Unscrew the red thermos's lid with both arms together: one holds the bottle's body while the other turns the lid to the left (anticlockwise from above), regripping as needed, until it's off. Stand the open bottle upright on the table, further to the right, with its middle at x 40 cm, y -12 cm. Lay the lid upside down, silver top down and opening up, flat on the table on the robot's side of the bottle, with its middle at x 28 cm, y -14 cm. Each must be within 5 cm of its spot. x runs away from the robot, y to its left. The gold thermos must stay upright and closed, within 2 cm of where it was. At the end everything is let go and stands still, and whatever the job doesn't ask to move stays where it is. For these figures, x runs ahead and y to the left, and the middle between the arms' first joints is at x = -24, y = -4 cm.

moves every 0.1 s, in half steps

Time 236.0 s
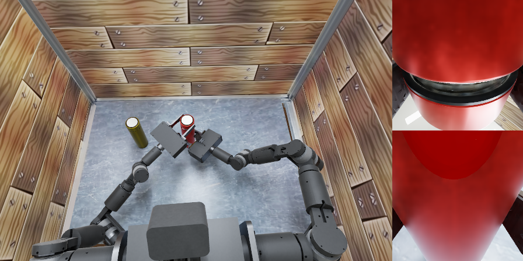C561 R487750388427527563565500576065e590681334 L491716388571480567431500573068e400744280

L500476500
L500472500
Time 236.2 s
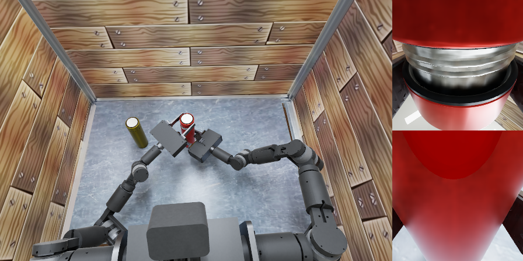C561 R487750388427527563565500576065e590681334 L491713388571480567431500573068e404744279

L500472500
L500472500
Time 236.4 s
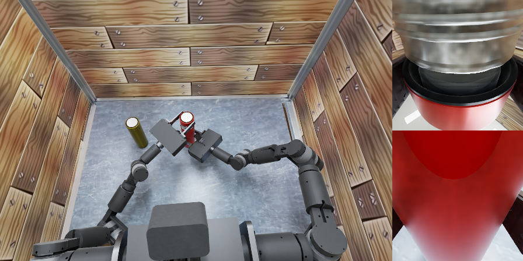C561 R487750388427527563565500576065e590681334 L491710388571479567431500572068e407744278

L500484500e502498504
L500496500e490500505
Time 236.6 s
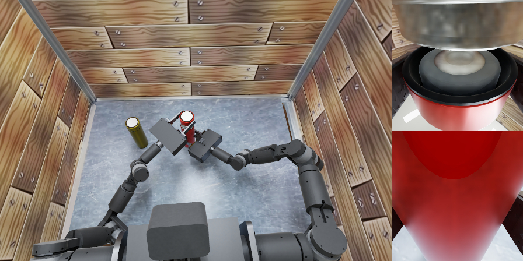C561 R487750388427527563565500576065e590681334 L491708388571479567431501572068e408744278

hold
hold
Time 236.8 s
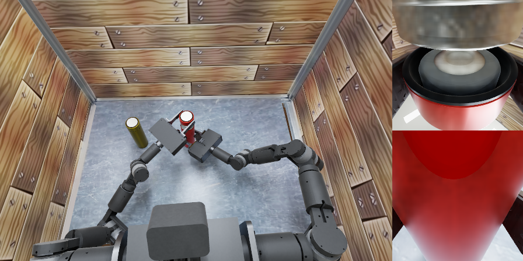C561 R487750388427527563565500576065e590681334 L491708388571479568431500572068e407744278

hold
R502502504e498500500
R509506519500500502490e494500500
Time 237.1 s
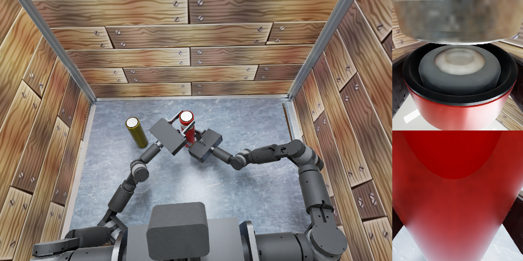C561 R487751390427527563565500576065e590681334 L491708388571479568431500572068e407744278

R516512535e490498499
R523516548e486498499
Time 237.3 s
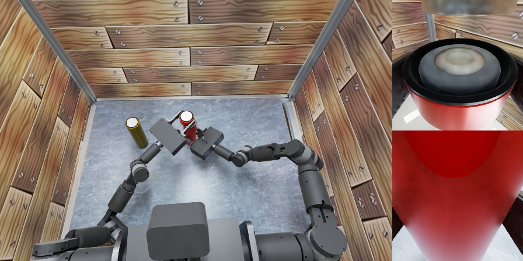C561 R489752393427527563566500576065e589681334 L491708388571479568431500572068e407744278

R528516556e482496499
R532512560e482496499
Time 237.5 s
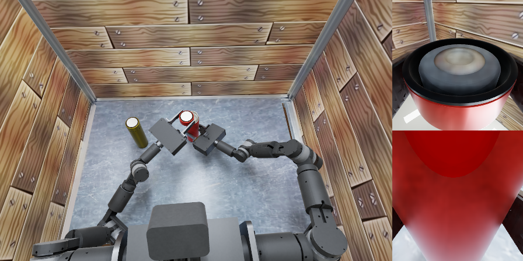C561 R493754400427527563566501575065e587680334 L491708388571479568431500572068e407744278

R532508558e482496499
R530504554e484498499
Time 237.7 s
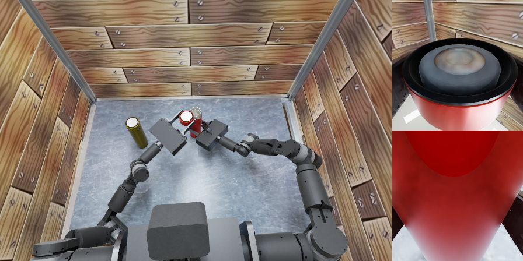C561 R496754407427527563566501575065e585680334 L491708388571479568431500572068e407744278

R525500544e488498499
R514498525e492498499
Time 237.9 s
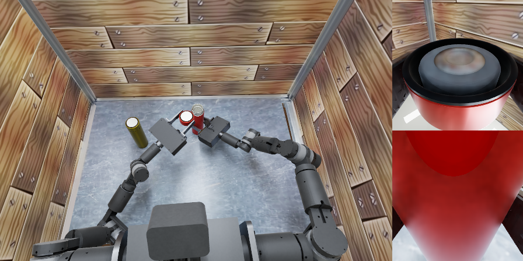C561 R499754411427527563566500575065e584680333 L491708388571479568431500572068e407744278

R505498508e498498500
hold
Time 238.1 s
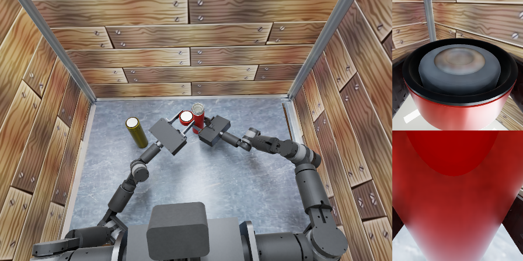C561 R499754411427527563565500576065e584680333 L491708388571479568431500572068e407744278

hold
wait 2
R500502502 L500498500524492526490
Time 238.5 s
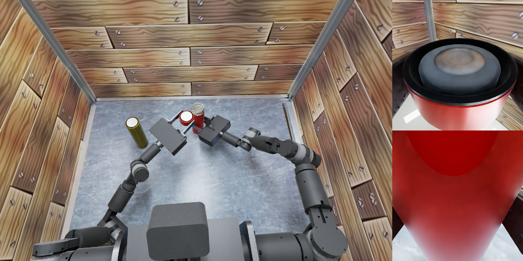C561 R499754411427527563565500576065e584680333 L491708388571480568430495571068e407744278

R500506500 L500500500549484547490
R500506500 L500500500545486543490
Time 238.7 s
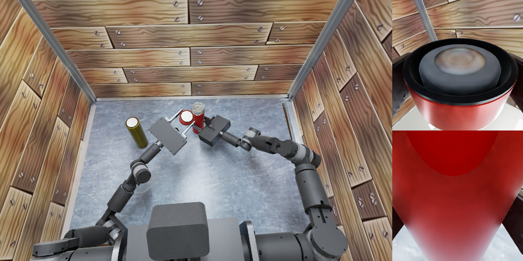C561 R499754412427527563566499576065e584680333 L491707388570479568429470564068e405744279

R500504500 L500500500541488541490
R500504500 L500500500547488545490
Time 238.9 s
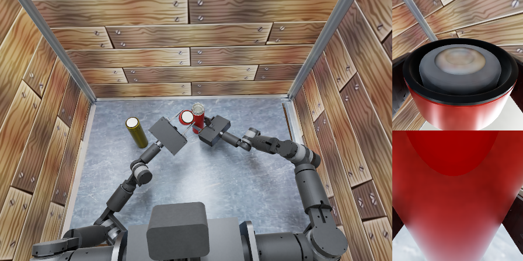C561 R499755412427527563566499576065e584680333 L491707388571479568433449554068e403744280

R498506500 L500500500549486547490
L500500500526492526490
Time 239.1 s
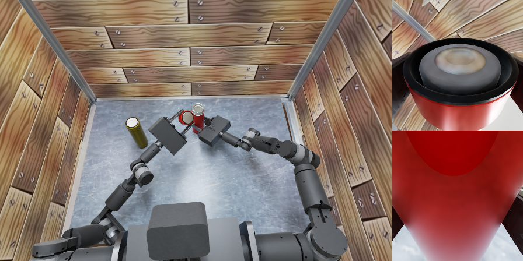C561 R499755412427527563566499576065e584681333 L491707388571480568440432542068e401743281

R500502500 L500500500528492526490
R500504500 L500500500545488541490
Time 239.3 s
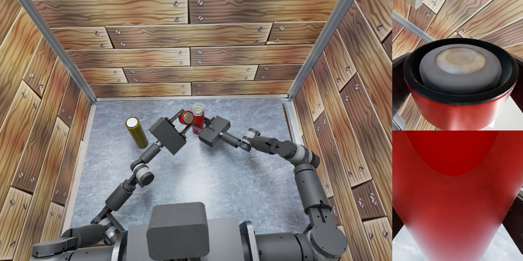C561 R499756411427527563565500576065e584681333 L491707388571479568444424535067e401743282

R500506500 L500500500547486545490
R500504500 L500500500547486545490
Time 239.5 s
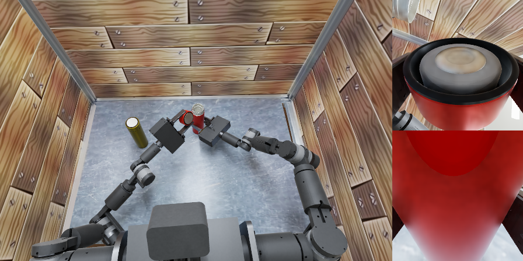C561 R499756412427527563566499576065e583681333 L491707388571479568461409512067e399743282

R498504500 L500500500549486547490
R498506500 L500500500547486547490
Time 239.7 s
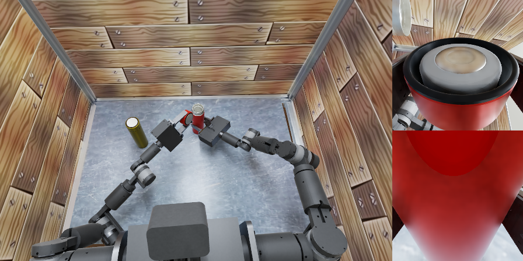C561 R499756412427526563566499575065e583682333 L491707388571479567478403493067e398743283

R500504498500500500521 L500500500556482556490
R500502498500500498521 L500500500570480565490
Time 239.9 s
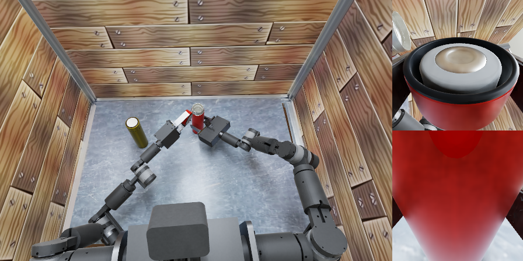C561 R499756412427526563565499576081e583682333 L491707388571479568502405469067e398743283

R500502500498500500509 L500500500573480569490
L500500500571478569490
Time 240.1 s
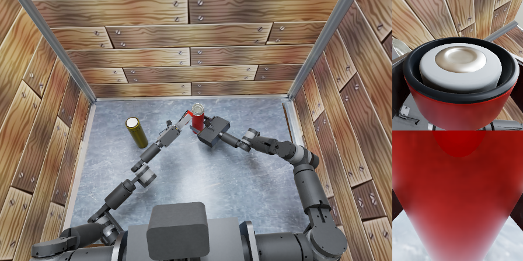C561 R499756411427527563565500576086e583682333 L491707388571479568529421446068e398742283

L500500500571478569490
L500500500571478569490
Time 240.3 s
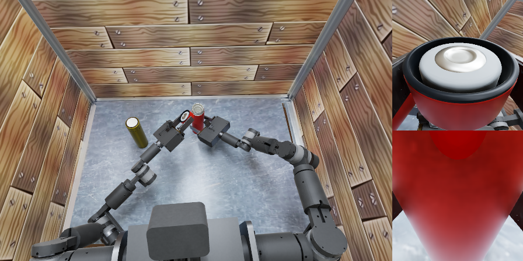C561 R499756411427527563565500576086e583682333 L491707388571479568552449431068e398742283

L500500500571480569490
L500498500571480569490
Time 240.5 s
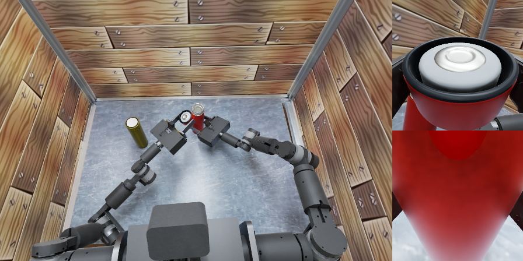C561 R499756411427527563565500576086e583682333 L491707388571480568563475426067e398742283

L500498500541488539490
L500500500509498509490
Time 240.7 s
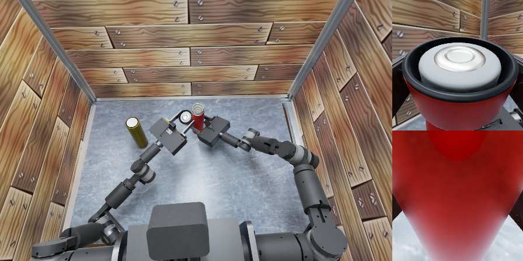C561 R499756412427527563565500576086e583682333 L491707388571479567569501428068e398742283

hold
hold
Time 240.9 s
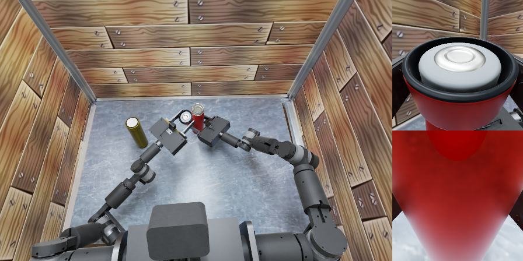C561 R499756412427527563565500576086e583682333 L491707388571479567569501428067e398742283

hold
R504496494502498498500e504494500
R522488477504492498500e514476501
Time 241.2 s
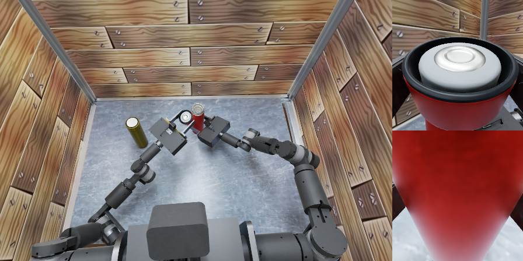C561 R499755410426526562564499577086e584680333 L491707388571479567569501428067e398742283

R549478459506486498500e526454500
R580472445504484496500e538438497
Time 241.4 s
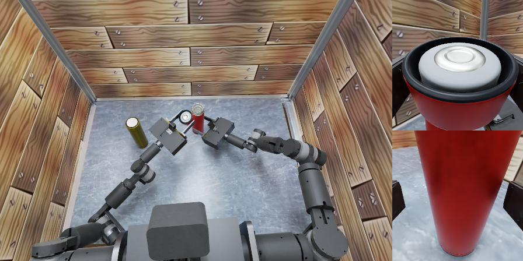C561 R503754406424526559561498579086e586677333 L491707388571479567569501428067e398742283

R606468439502486498500e547428493
R621464438500492500500e549430487
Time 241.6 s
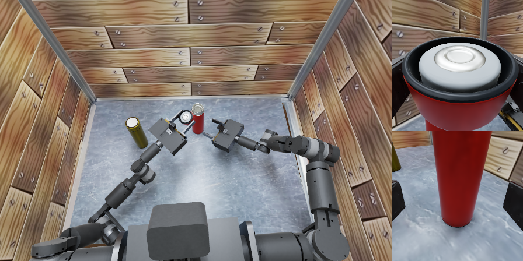C561 R514751400421526555556497583086e591670333 L491707388571479567569501428067e398742283

R620462444496498500500e547436483
R601464457496502502500e539448485
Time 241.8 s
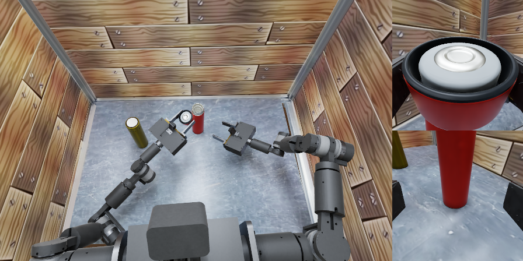C561 R529746392420527554555499583086e596662331 L491707388571479567569501428067e398742283

R564476474e523472490
R523490492e508490497
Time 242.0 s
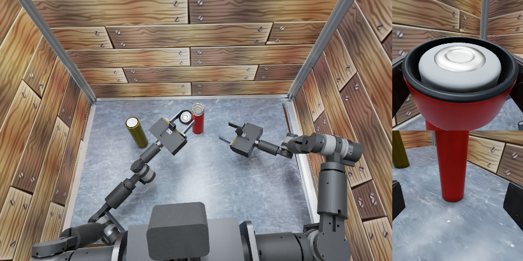C561 R535745390420527554556499583086e599659330 L491707388571479567569501428068e398742283

R506498500
hold
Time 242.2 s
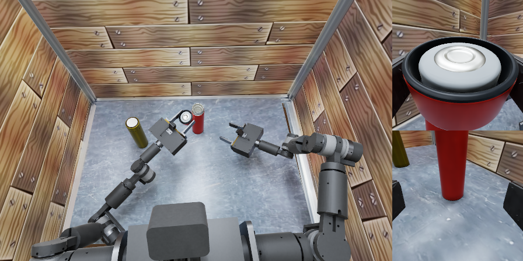C561 R535745390420527554556499583086e599659330 L491707388571479567569501428068e398742283

hold
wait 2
L514534505492498503490e508502497
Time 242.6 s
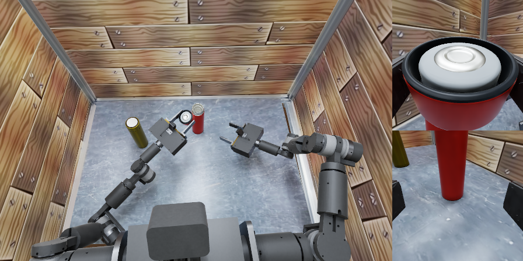C561 R535745390420527554556499583086e599659330 L491707388571479567569501428068e398742283

L547622511477496516490e526500498
L582718502461498535490e542498499
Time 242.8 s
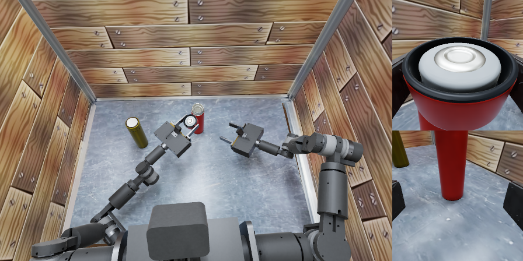C561 R535745390420527554556499583086e599659330 L495719390571489570570499428068e400742283

L590768476455500547490e548496499
L574748451455504543490e548496497
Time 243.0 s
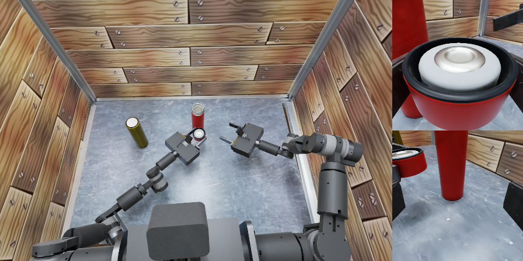C561 R535745390420527554556499583086e599659330 L506755386570519569570500429068e406742283

L543662455472504530490e532496498
L515564479489502511490e514498499
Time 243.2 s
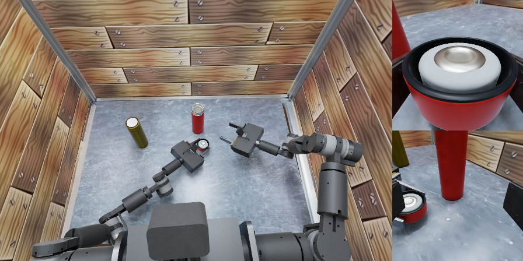C561 R535745390420527554556499583086e599659330 L510769382569531566569500428067e409742283

L504510496
hold
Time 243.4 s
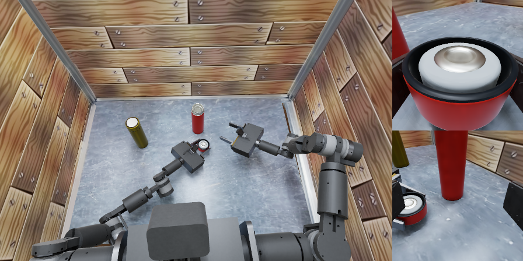C561 R535745390420527554556499583086e599659330 L510769382569531566569500428067e409742283

hold
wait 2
L500506500
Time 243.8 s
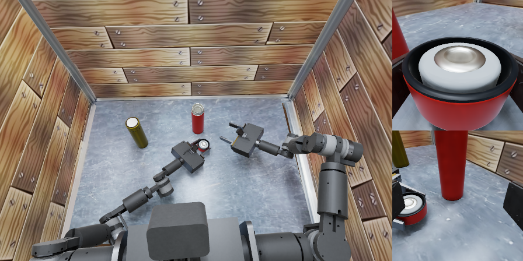C561 R535745390420527554556499583086e599659330 L510769382569531566569500428067e410742283

L500510500
L500514500
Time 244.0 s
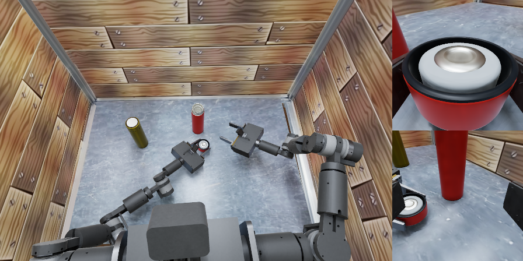C561 R535745390420527554556499583086e599659330 L510770382569531566569500428067e410742282

L500514500
L500506498500500500520
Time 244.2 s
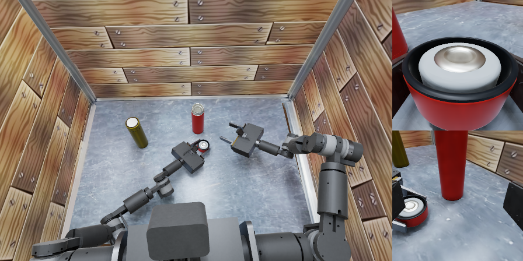C561 R535745390420527554556499583086e599659330 L510771382569531566569500428067e411742282

L500500500500500500520
L500502500500500502507
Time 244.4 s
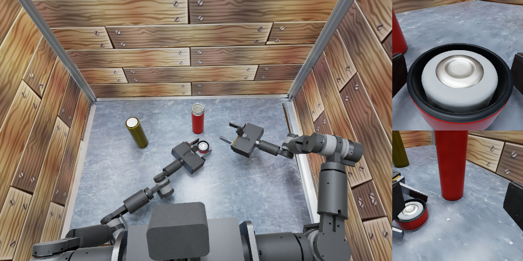C561 R535745390420527554556499583086e599659330 L510772382569531565569500428086e411742282

hold
hold
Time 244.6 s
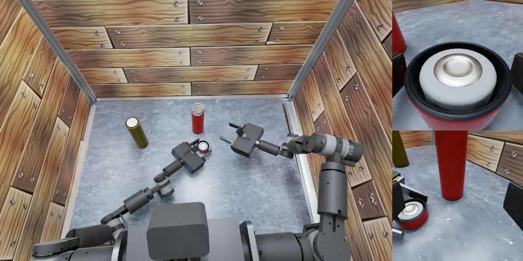C561 R535745390420527554556499583086e599659330 L510772382569531565569500427086e411742282

hold
L498488498
L494478496
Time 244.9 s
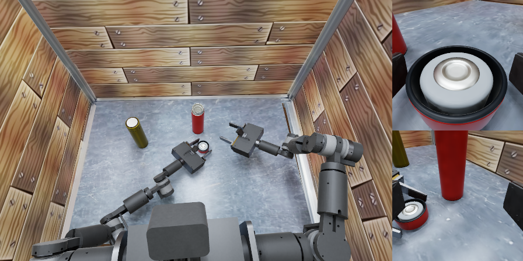C561 R535745390420527554556499583086e599659330 L510770381569531565569500427086e410742282

L492474495
L492476493
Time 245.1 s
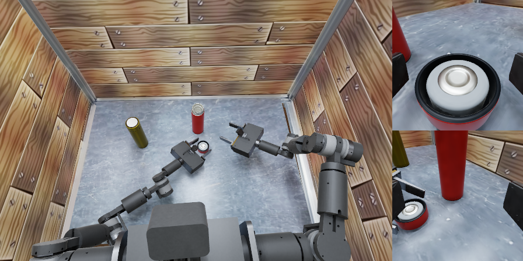C561 R535745390420527554556499583086e599659330 L510768381569531565569500427086e408742283

L494474494
L494476496
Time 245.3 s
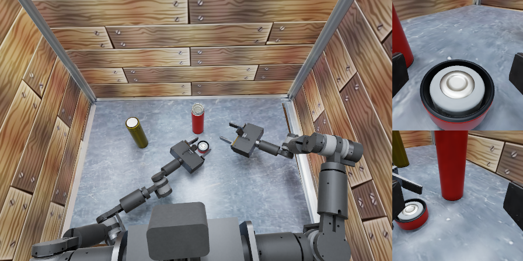C561 R535745390420527554556499583086e599659330 L509765380569531565569500427086e406742283

L494474496
L492476493
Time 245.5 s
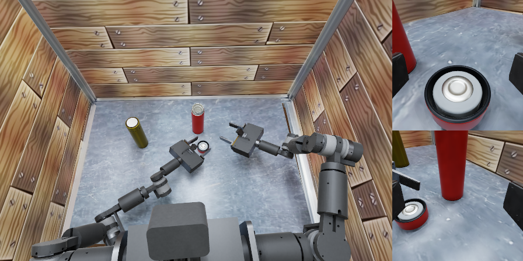C561 R535745390420527554556499583086e599659330 L508761380569531565569500427086e404742284

L496486496
hold
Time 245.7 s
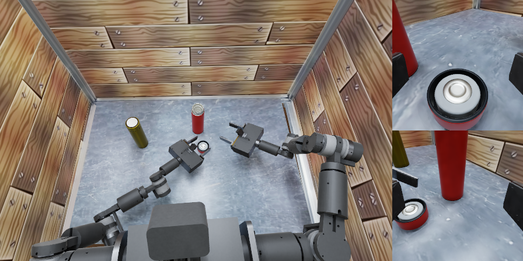C561 R535745390420527554556499583086e599659330 L508760379569531565569501427086e403741285

hold
hold
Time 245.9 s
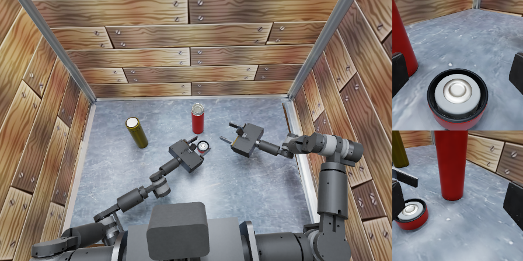C561 R535745390420527554556499583086e599659330 L508760379569531565569501427086e403741285

hold
hold
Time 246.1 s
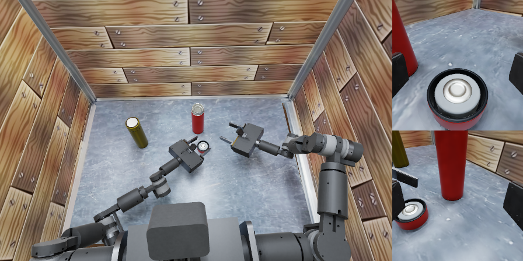C561 R535745390420527554556499583086e599659330 L508760379569531565569500427086e403741285

hold
hold
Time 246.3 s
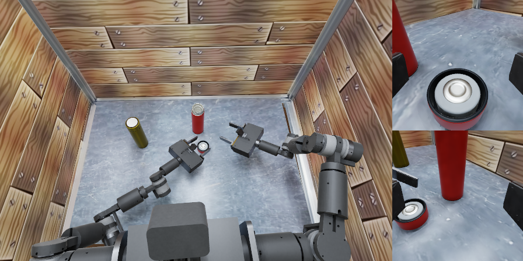C561 R535745390420527554556499583086e599659330 L508760379569531565569500427086e403741285

hold
hold
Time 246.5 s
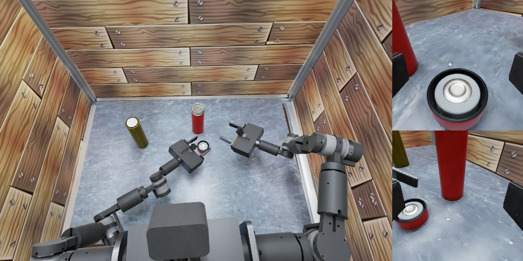C561 R535745390420527554556499583086e599659330 L508760379569531565569500427086e403741285

hold
hold
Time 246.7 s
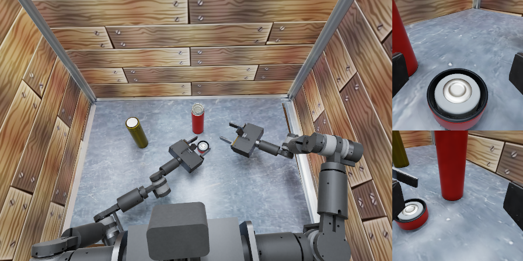C561 R535745390420527554556499583086e599659330 L508760379569531565569500427086e403741285

hold
hold
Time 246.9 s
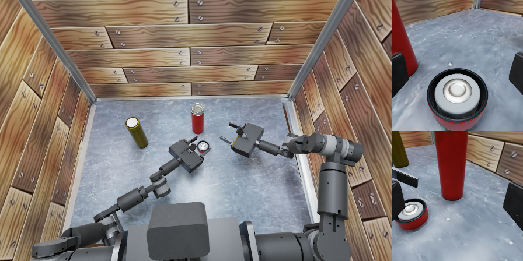C561 R535745390420527554556499583086e599659330 L508760379569531565569500427086e403741285

done
